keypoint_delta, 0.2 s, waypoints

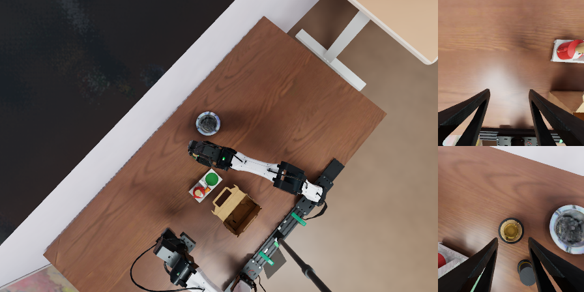R -97 1264 142, -50 84 19, 35 0 94, 49. L -169 1163 -235, -18 97 16, 67 1 74, 60. Camera 1345, -1 99 13, 100 1 0

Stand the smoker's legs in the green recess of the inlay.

R492513502502501504498501496 L500500500500500500500500500
